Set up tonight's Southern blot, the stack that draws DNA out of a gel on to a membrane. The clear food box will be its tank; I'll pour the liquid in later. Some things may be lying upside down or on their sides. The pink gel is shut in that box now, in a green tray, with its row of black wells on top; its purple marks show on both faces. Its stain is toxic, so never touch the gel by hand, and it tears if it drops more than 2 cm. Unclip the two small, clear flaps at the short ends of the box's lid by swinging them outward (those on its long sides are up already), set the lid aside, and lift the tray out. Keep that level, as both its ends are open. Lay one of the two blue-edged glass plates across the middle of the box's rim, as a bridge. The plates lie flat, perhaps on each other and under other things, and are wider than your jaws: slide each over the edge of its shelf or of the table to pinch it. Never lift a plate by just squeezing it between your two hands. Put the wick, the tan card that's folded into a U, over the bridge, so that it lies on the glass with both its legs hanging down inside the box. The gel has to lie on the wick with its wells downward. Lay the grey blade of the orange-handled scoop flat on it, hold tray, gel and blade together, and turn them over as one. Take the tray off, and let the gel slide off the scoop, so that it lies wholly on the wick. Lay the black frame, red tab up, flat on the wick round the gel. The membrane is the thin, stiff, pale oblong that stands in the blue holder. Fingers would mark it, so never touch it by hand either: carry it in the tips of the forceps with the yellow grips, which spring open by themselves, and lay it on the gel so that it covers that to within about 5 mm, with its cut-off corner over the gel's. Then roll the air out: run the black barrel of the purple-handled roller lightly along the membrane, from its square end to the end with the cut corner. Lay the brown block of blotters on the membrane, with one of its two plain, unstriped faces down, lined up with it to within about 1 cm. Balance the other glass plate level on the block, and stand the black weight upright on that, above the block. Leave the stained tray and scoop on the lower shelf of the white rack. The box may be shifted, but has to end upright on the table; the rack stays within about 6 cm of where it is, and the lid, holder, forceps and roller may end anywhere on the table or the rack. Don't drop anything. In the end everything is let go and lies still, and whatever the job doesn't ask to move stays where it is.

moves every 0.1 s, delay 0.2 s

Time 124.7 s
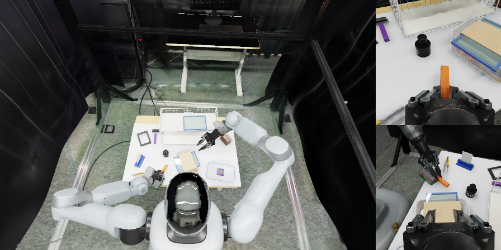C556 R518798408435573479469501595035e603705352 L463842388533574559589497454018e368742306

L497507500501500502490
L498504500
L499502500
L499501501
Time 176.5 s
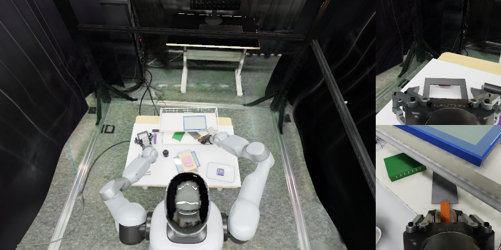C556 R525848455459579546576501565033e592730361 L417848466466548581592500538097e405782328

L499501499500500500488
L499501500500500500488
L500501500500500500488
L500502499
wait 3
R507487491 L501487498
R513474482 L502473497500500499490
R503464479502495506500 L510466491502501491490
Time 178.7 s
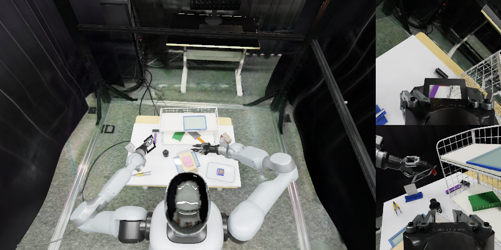C556 R508814418411537526536525590033e615728344 L437820436512556582573439531083e382774297

R490479488503495510500 L515483485502501488490
R487474484504493512500 L516480484502502486490
R489478486503494510500 L514485486501502489490
R488479487503494511500 L514484487502501489490
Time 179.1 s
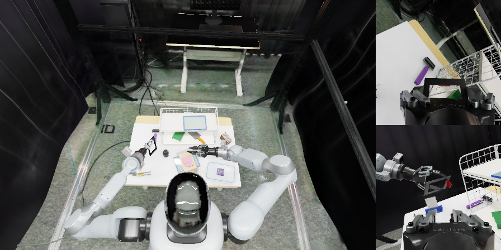C556 R503807411404523518524527593033e615731343 L442814430523552582561427530083e379772290

R486474483504492513500 L519484484502502485490
R488480486503494510500 L515487487501502488490
R495488498502498505500e501509497 L516487487501501488490
R499493504e503507496 L524485484501502483490e507507481
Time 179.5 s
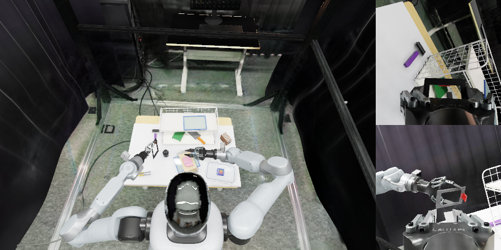C556 R497799401400505507508526596033e614736343 L450809422536546581545415528083e378770282

R501495506 L529486482501502481490e511512479
R501496505 L528486484502502481490
R501496504 L529488484502503481490
R501495504 L528490484501502481490
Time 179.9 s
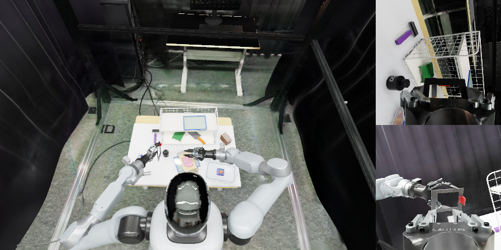C556 R496798400400502506506526596033e614739343 L459804415548536580524407527083e380773275

R500496504 L528491485501502481490
R500497503 L529490485502502481490
R500498501e503505495 L516496491501501489490
Re504506495 L514498491500501490490
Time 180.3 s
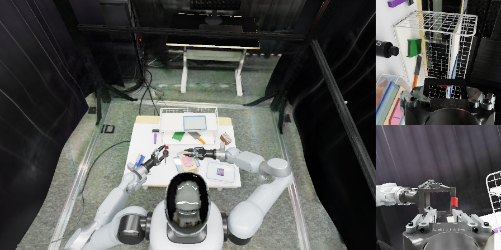C556 R496797401400502506506525597033e614739342 L471800408559519578498403525083e385777269

L516493491501501488490
L518496490500501488490
L510498495500501493490e511509494
L508498496500501495490e510508495
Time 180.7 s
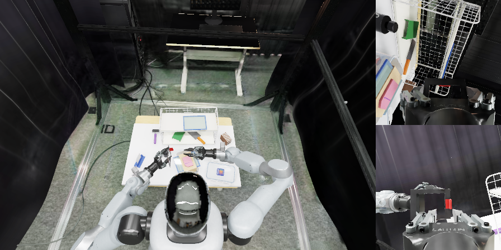C556 R496796401400502506506525597033e615740342 L478798403563509577482405525083e389781265

L507497496500500495490
L507496496500500494490
L508497496500501495490
L506498497501501496490
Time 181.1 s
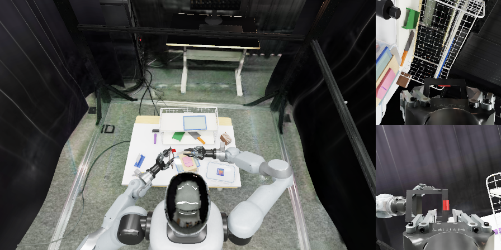C556 R496796401400502506506525597033e615740341 L481797401564504577474407526083e393784263

Re503505496 L505498497501500496490
Re503505495 L505499497500500497490
L506499497500501497490
L505498498500501497490
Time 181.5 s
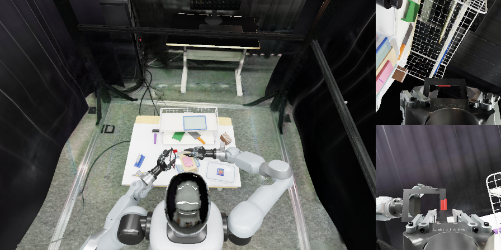C556 R496797401400502506506525597033e615741341 L484796400565500576469409526083e395785262

L502499499
hold
hold
hold
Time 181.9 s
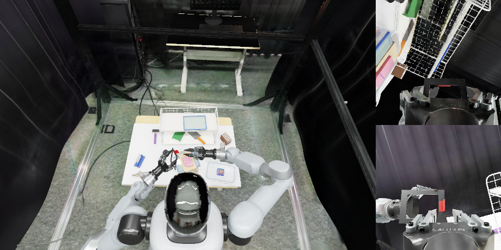C556 R496796401400502506506525597033e615741341 L485796399565498576467410527083e396786261

hold
hold
R490501500
R483501500
R483500498
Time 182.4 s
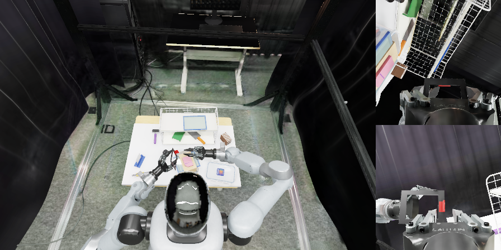C556 R496797402400502506507525597033e615742341 L485796399565498576467410527083e396786261

R487500499
R488500500
R488500499
R491500499500499501500
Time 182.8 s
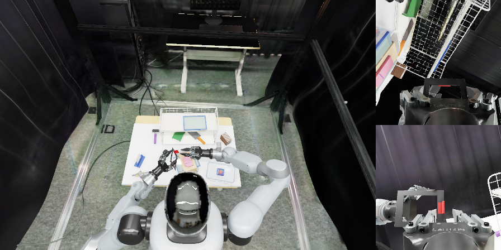C556 R490797402400502506507525597033e613743343 L485796399565498576466410527083e396786261

R493500499e497507500
R494500500
R494499500
R493500500
